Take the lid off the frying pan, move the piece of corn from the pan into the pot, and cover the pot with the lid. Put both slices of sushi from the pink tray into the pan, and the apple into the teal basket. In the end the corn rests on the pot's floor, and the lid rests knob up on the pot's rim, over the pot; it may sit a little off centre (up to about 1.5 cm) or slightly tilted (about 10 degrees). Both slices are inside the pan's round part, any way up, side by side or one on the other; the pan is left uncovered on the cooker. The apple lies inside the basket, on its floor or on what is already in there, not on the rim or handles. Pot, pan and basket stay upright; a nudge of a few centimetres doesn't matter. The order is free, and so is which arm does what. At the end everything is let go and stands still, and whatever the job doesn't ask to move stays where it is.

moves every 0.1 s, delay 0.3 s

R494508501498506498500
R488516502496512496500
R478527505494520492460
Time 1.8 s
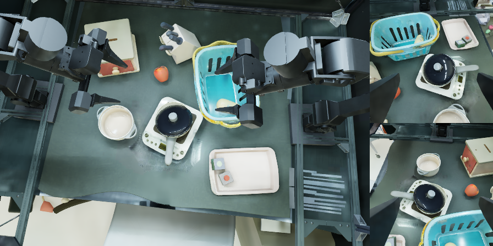C576 R518641303421562504503498600087 L464644307577563490487501401086

R471533506492525490460
R468536507491529490475
R467536506491529490500
R466536507491529490509
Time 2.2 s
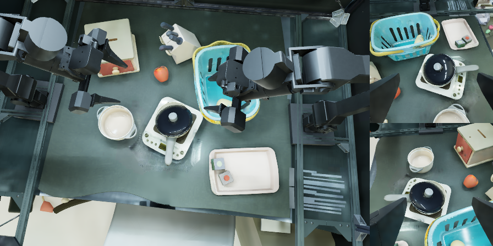C576 R510651304431570517527503596050 L464644307577563490487501401086

R466536507490529490500
R468537505491529490500
R470538504491529490500
R480535499493523492500
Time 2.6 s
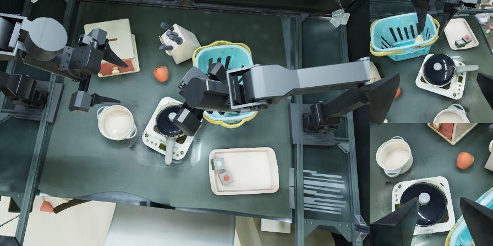C576 R496667307453582533564506577045 L464644307577563490487501401086

R490533495494516494500
R497518497497508497500
R499505499499503499500
R500498500
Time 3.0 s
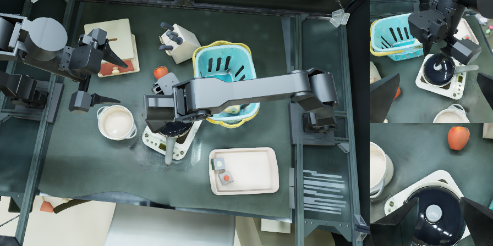C576 R488682307476590536586502551045 L464644307577563490487501401086

hold
hold
hold
R500508498499498501500
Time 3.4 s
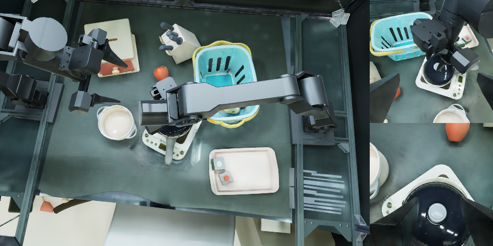C576 R488683307478591536587501549045 L464644307577563490487501401086

R500516497498495501500
R501521495498496500500
R501519494
R502515494
R501512495
R501507498500499500468
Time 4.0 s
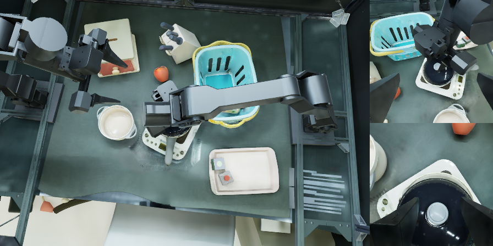C576 R489690305476591533585503553045 L464644307577563490487501401086

R500503499500499500468
R501501500500500500482
R501500500500500500493
R498489495500495496493
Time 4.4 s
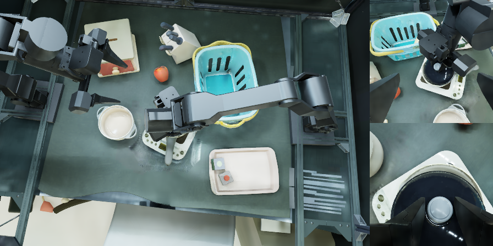C576 R489694304476591533585503553021 L464644307577563490487501401086

R496477491500489491493
R494471473500482493490
R494474458501478496490
R495482441502480504490 L507509497501500504500
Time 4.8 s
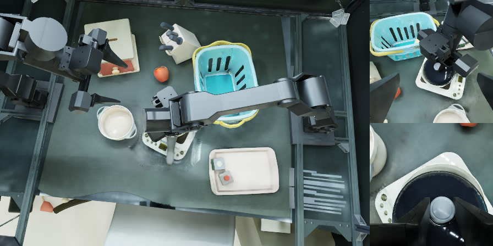C576 R488689302479592532581499559021 L464644307577563490487501401086

R500488432501484508490 L514518494501501507500
R511493430498498507490 L525530489502502512462
R520491432495509505490 L533539486503502516462
R521495444495510504490 L539544483503502519477
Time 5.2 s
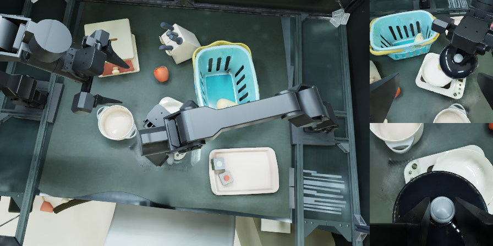C576 R487682281469591526562499578021 L467647306574567491486502401086

R518500454496505503490 L540545482503502520500
R508502476498502502490 L540545482503503519509
R502501492 L539546484503502519500
L527542488503502514500
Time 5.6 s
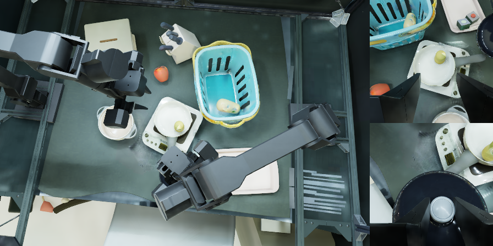C576 R495680257466591525568506573021 L481664300555583492483502401051

L516537493502501510500
L507520497501501505500
L503506499
hold
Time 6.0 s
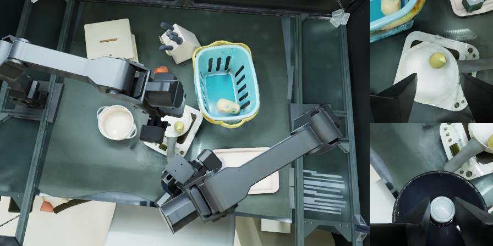C576 R495680256465591524570507571021 L491680296537593494481501402047

hold
hold
hold
hold
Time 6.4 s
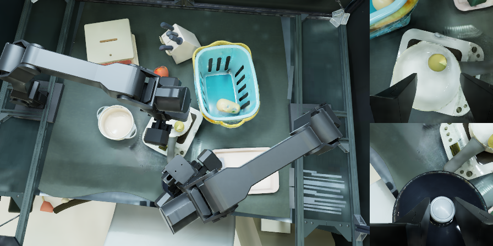C576 R495680256465591524570508571021 L493684295534594494480501402047

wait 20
L504511498500509500500
L509522498501519500500
L511524498501521500500
L509522498501517500500
L506519498500512500500
L503519498501509500500
L502519499501508500500
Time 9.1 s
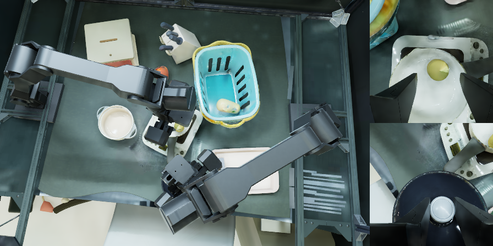C576 R495680256465591524570508571021 L495692295531594487457502410047

L501519499500508500500
L501512499500505500473
L500505499500502500473
L500501500500500500485
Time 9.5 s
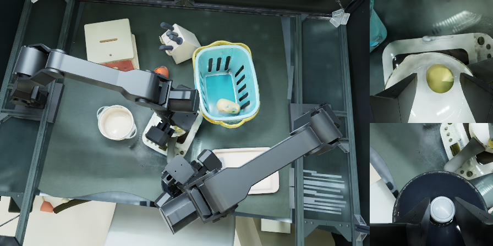C576 R495680256465591524570508571021 L496700294530594483446502416047

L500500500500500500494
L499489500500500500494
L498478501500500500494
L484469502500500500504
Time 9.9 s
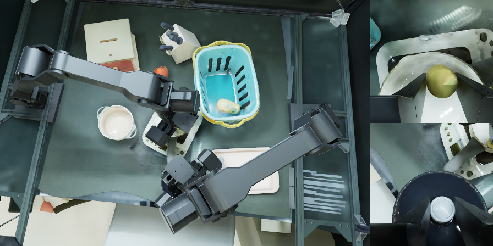C576 R495680256465591524570508571021 L496701294529594482444502417027

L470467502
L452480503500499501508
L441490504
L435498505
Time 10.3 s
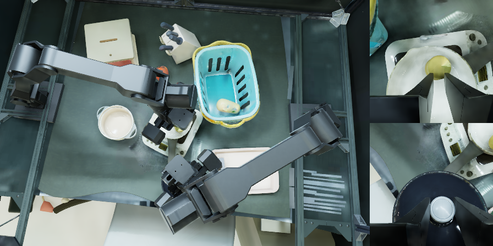C576 R495680256465591524570508571021 L490690295529594482444502417023

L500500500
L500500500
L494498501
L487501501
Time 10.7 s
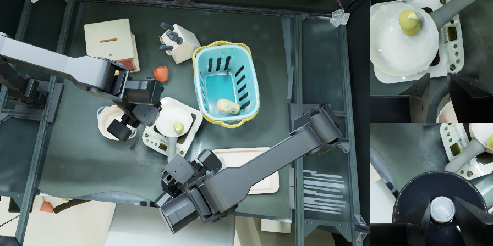C576 R495680256465591524570508571021 L473687295528594482445501417018

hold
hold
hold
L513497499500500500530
